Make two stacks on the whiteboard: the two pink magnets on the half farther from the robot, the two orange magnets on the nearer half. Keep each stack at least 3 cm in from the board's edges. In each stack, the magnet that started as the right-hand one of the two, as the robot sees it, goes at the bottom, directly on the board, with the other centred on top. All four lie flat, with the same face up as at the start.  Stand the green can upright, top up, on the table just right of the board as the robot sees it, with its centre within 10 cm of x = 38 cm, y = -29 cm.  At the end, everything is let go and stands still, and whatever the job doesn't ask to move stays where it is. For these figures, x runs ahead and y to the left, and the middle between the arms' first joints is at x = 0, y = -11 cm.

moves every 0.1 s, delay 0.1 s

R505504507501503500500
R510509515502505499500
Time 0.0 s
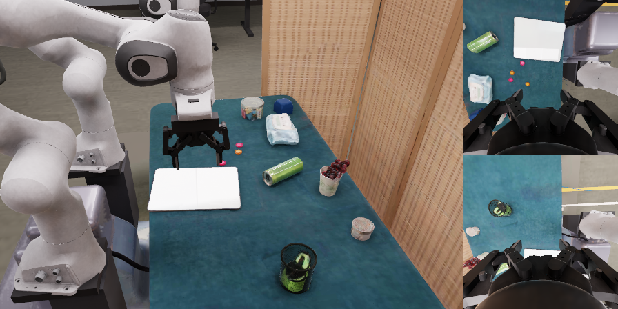C534 R481628424501600499401501487085e363545411 L462632548495600498401495486085e348544535

R520518531505511498500
R529528546507515498500
R537539559508519499500
R542546566509521500500
R545550569509523500500
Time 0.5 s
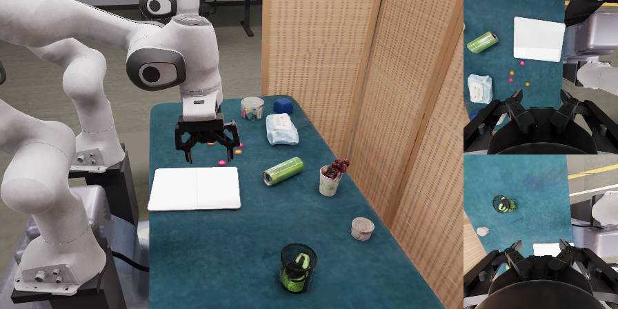C534 R489633436508600505400508503085e369542413 L462632548495600498401495486085e348544535

R547549570510524500500
R549547570510524500500
R549545571511524500500
R550545572511524500500
R550545572512524500500
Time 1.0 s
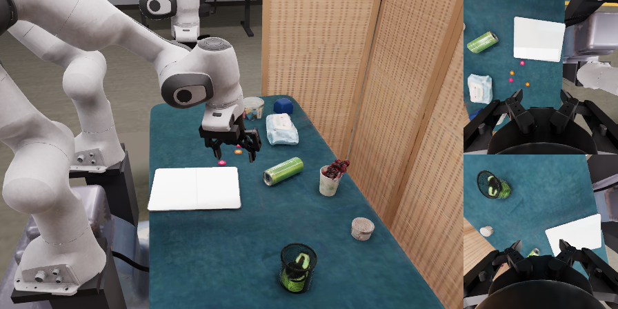C534 R504648460516598513406511533085e394537419 L462632548495600498401495486085e348544535

R550546573512524500500
R550546573512524499500
R550547572512524499500
R550548572511524498500
R548547567511524498500
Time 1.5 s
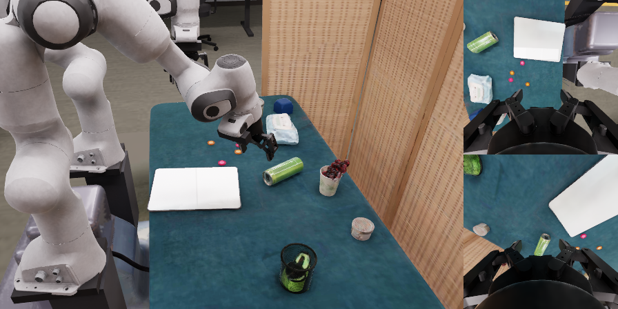C534 R521662484525595521421507561085e421541427 L462632548495600498401495486085e348544535

R546547562511525498500
R541545552509520498500
R537542545506515498500
R530539534503509498500
R524536525502505499500
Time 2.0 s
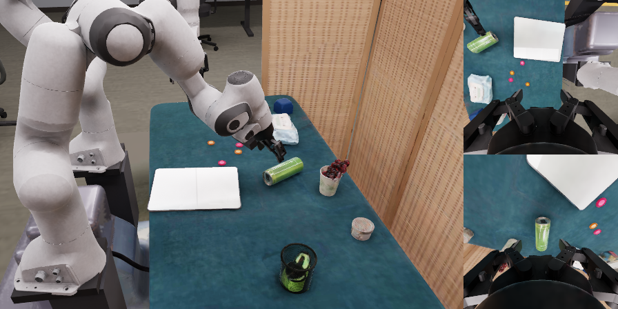C534 R534677505533591525440500580085e440552438 L462632548495600498401495486085e348544535

R517530515
R512524508
R509516504
R507510503
R505506503
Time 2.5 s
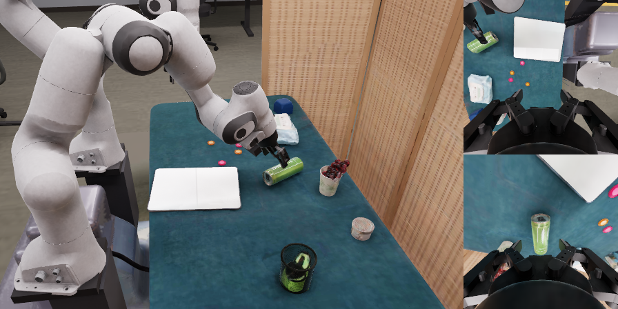C534 R538685509534591525442499581085e446559444 L462632548495600498401495486085e348544535

R504505502
R504505502
R503506502
R503506502
R503505502
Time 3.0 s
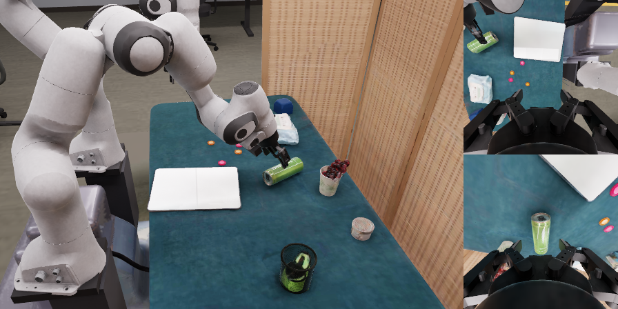C534 R538685509534591525442499581085e447559444 L462632548495600498401495486085e348544535

R502504502
R501502501
hold
hold
R500498499
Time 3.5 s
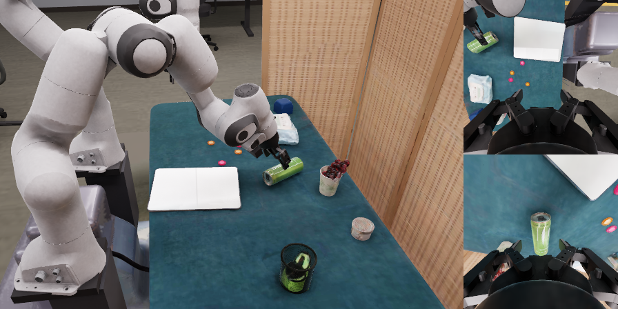C534 R539687510535591525442500582085e448561445 L462632548495600498401495486085e348544535

R499498499
R499498499
R499498499
R499499499
R499499499
R499499499
R499504501
R500510502
R502523504
R505535506500501500500
R507541508
R510542509
R510534508
R510525507
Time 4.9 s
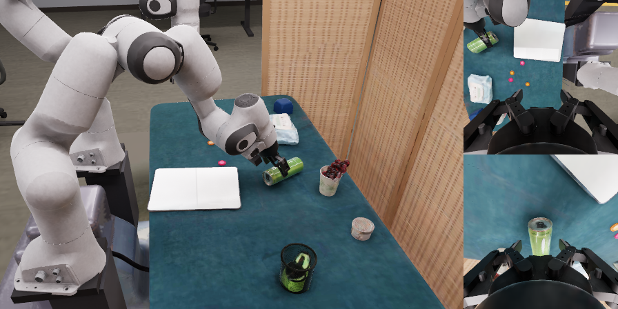C534 R539695511534591524443500582085e451566449 L462632548495600498401495486085e348544535

R508514505
R506506504
R505502504
R504502503
R503502502
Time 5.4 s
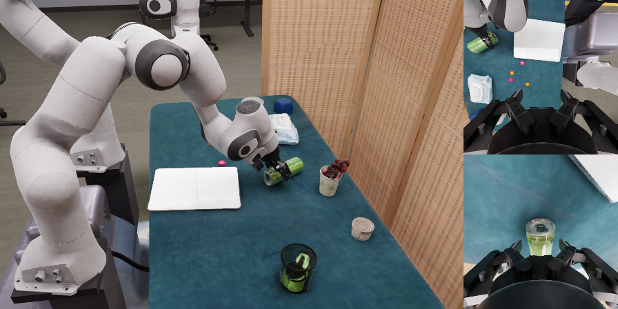C534 R541701512535591524443500582085e454570451 L462632548495600498401495486085e348544535

R502503502
R502503502
R501503502
R501503501
R501502501
hold
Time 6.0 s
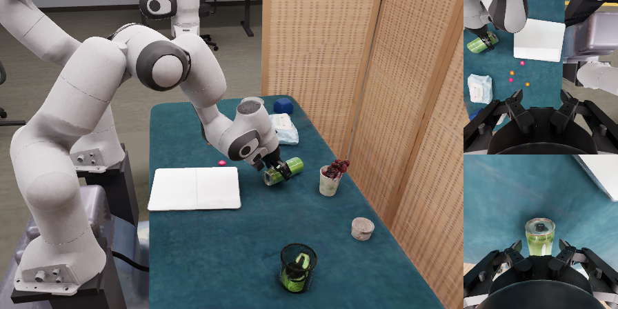C534 R541701512535591524443500582085e454571451 L462632548495600498401495486085e348544535

hold
hold
hold
hold
hold
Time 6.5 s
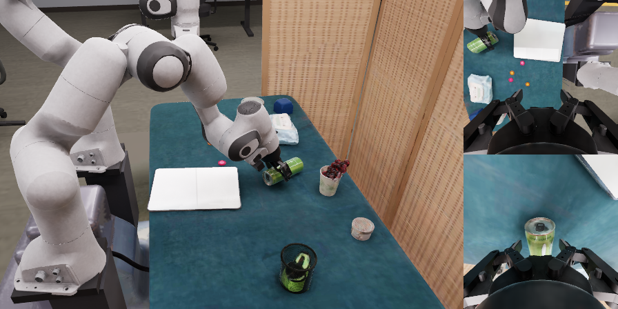C534 R542702513535590524443500582085e454572451 L462632548495600498401495486085e348544535

R499499499499499500460
R499499499499499500460
R499499499499499500460
R499499499500500500460
R499499499500500500460
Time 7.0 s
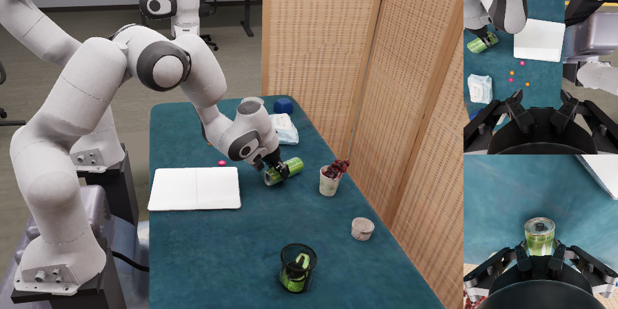C534 R542701513535590524443500582054e454572451 L462632548495600498401495486085e348544535

R499500499500500500460
R499500499500500500460
R499500499500500500460
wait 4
R499492499499500502490
R499484499498500504490
R497470497496501508490
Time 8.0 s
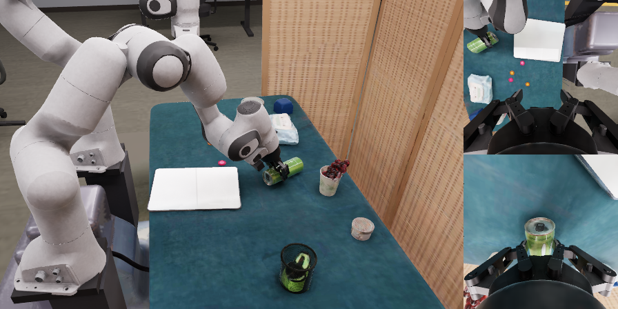C534 R542701513535591524443500582052e454571451 L462632548495600498401495486085e348544535

R496456496494502511490
R493446491494502513490
R491439488494502514490
R487444481493502516490
R484452475492503519490
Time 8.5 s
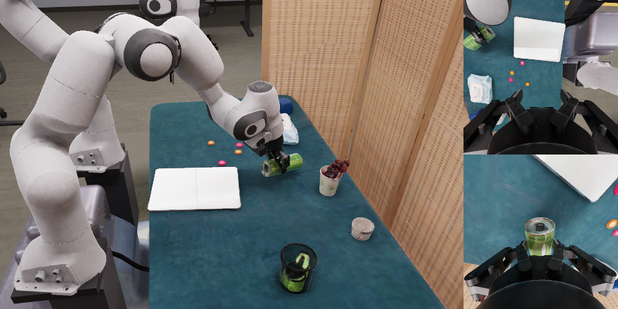C534 R539690509521597515446499584052e449564448 L462632548495600498401495486085e348544535

R479461467490504524490
R477468461489505528490
R474473456488506530490
R474477453487506530490
R472481449487506530490
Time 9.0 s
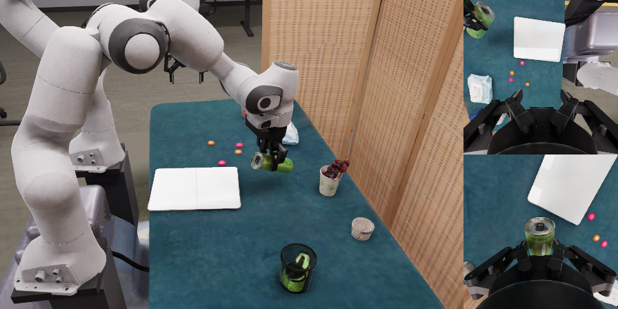C534 R528679495488599499453495588052e446558443 L462632548495600498401495486085e348544535

R471485448487506530490
R472489447487506530490
R473491446487507529490
R475492448487506529490
R476492449487506528490
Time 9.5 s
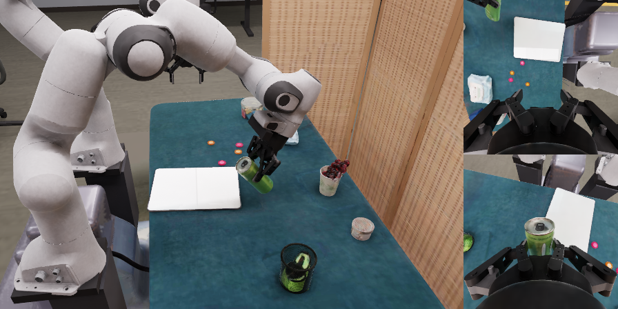C534 R513674475450586485461494592052e451561440 L462632548495600498401495486085e348544535

R479492454487506527490
R482493458487506526490
R486494463487506525490
R488495467487506524490
R491497471488505521490
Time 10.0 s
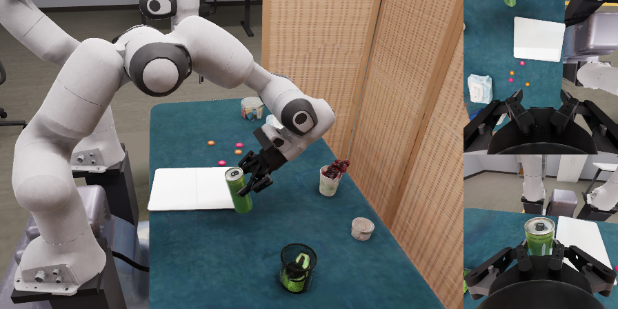C534 R502673459424561478469496595052e459569439 L462632548495600498401495486085e348544535

R492498473489505519490
R493502473492504513490
R492504472494503507490
R495507477495502504490
R495508480496501502490
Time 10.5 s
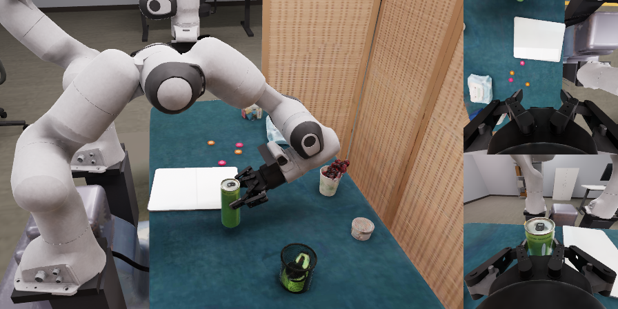C534 R497676452414545477473498596052e465578439 L462632548495600498401495486085e348544535

R497509485497500501490
R499510488
R500507489
R501504489
R502500490
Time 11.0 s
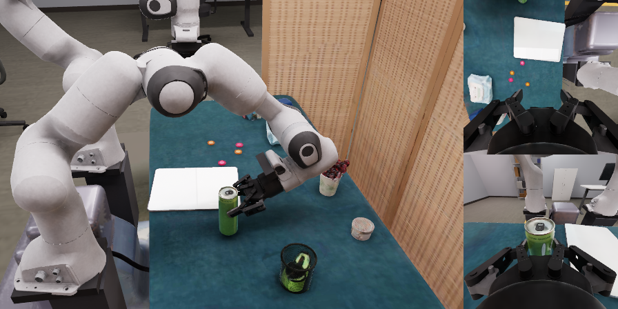C534 R496682450413543478474499597053e466580439 L462632548495600498401495486085e348544535

R502497490
R502497490
R502497490
R502497490
R502497490
R502497490
R502497492
R501497495
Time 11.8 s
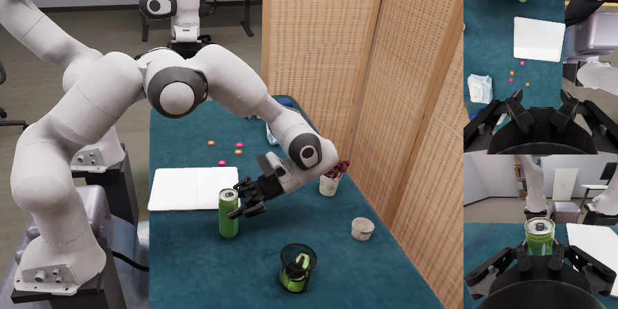C534 R496682448413543477474500597053e466580439 L462632548495600498401495486085e348544535

R500497499
R499497502
R500498503
R500498503
R501499501
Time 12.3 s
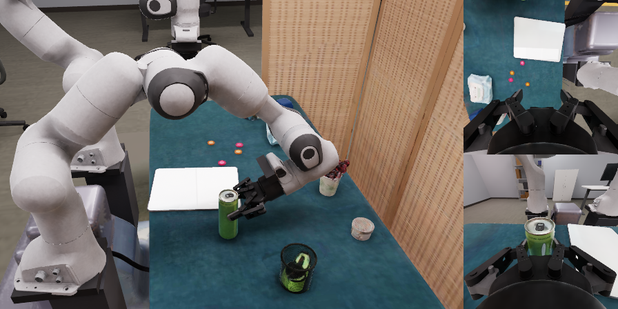C534 R496682447413542476474500596053e467580438 L462632548495600498401495486085e348544535

R502499500
hold
hold
hold
hold
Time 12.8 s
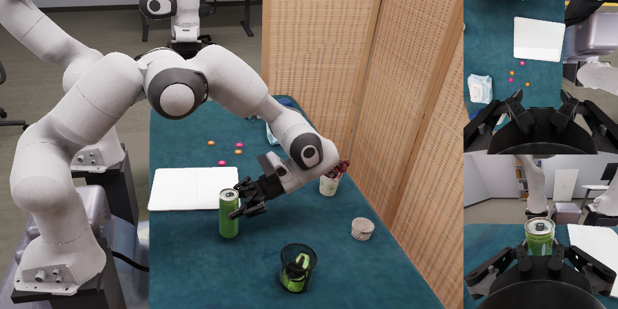C534 R496681447413542476474500596053e467580438 L462632548495600498401495486085e348544535

hold
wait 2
R500500500500500500533 L504508498
R500500500500500500533 L507515497
R500500500500500500533 L516533493
R500500500500500500527 L523550488501500500500
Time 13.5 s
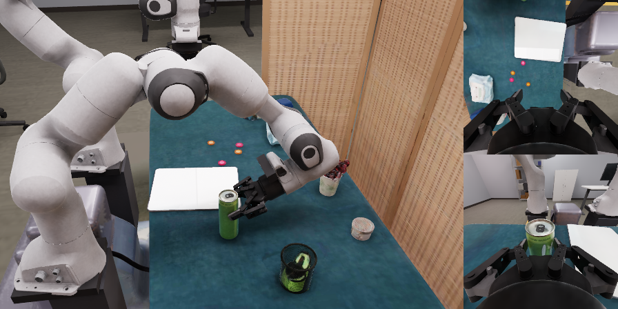C534 R496681447413542476474500597058e467581438 L463632548496600498401496486085e348544535

R501502500500500499515 L532568483501500501493
R500502500 L537580479500499502493
R504495501501500498500 L540586476500499502490
R508489502501500496500 L541588476499499503500
R518472505502500493500 L541589476499498503493
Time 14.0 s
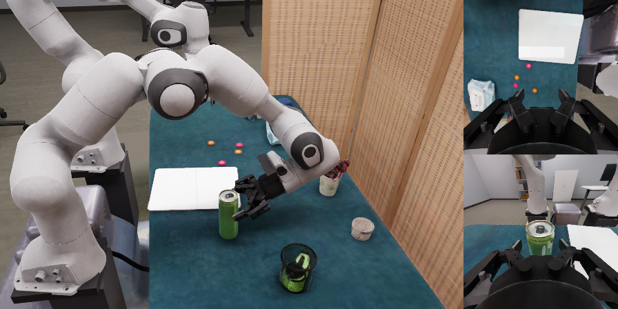C534 R496681447412542476474501597085e467581438 L473651545501600501401501488077e364539537

R526456507503500490500 L540588477499498502500
R536438507504500486500 L539584479499498502494
R542427506504500484500 L537580481
R541431496506500477500 L531573485
R538441488508500472500 L526567489
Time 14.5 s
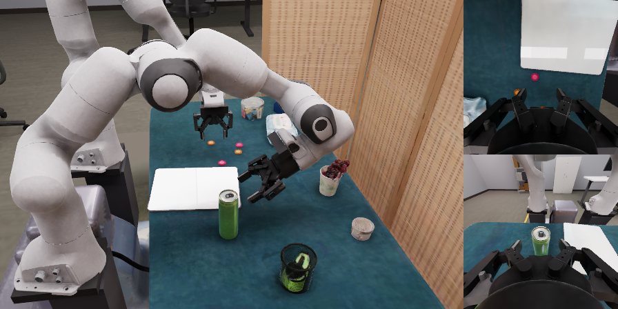C534 R509664450419555478474501597085e463574436 L486683537501600500401501487068e402539539

R530456480508500471500 L519557492
R522466476509499473500 L513549495
R512476476508498478500 L509537497
R506483479507498481500 L507528499
R501490485505497486500 L505518500
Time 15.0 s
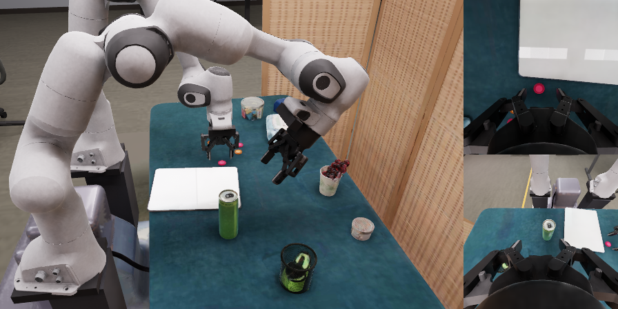C534 R523647444442580484476502597085e452559430 L490701535499600499401499487068e422547540

R498494489504497489500 L505511500
R495499493503497494500 L504507500
R494502496503497496500 L504506500
R494503497502497498500 L503506499
R495503497502497498500 L503506499
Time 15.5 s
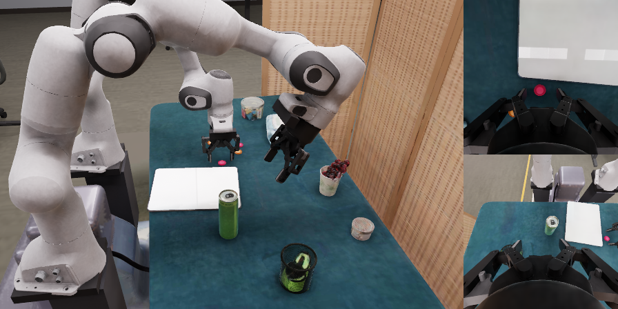C534 R525644441450586486476502597085e446554428 L491702535499600500401499487068e425549540

R495502497502497498500 L503507499
R495502497502497498500 L502506499
R494501497502498499500 L502505500
R495499498 L501503501
R496499499
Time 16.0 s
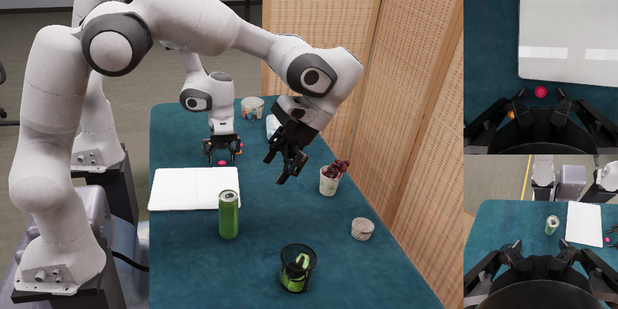C534 R524645440451586487475500597085e445553427 L491704535499600500401499487068e426549540

hold
L500498500
R501501501 L499498500
R502501502 L499498500
R502501502 L499498500
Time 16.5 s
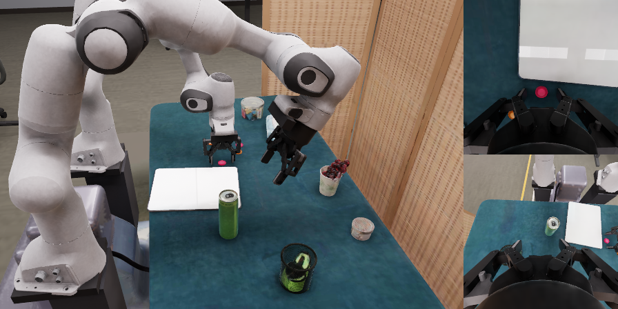C534 R523645440452587487474500597085e444552427 L492705535499600500401499486068e427550540

R502501502 L499498500
R502501502 L499498500
R502501502 L499498500
R502501502 L499498500
R502501501 L499498500
R502501501 L499498500
R502501501 L499498500
R502501501 L499498500
R502501501 L499498500500500499460
R502501501 L499498500500500499460
R502500500 L499498500500500500460
L498498500500500500460
L496499500500500500467
